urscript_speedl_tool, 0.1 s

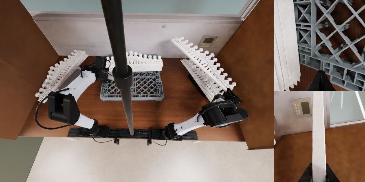R 579 625 369, 14 -12 98, 10 -99 -13, 13. L -206 687 518, 10 86 51, 4 50 -86, 0. Camera 863, 0 86 50, 100 0 0

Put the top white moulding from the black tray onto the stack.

speedl(in_tool([0.121, -0.015, 0.071, 0.03, 0.31, 0.03]), a=5) # right
rq_move(255) # right
speedl(in_tool([0.000, 0.000, 0.000, 0.00, 0.00, 0.00]), a=5) # left
rq_move(255) # left
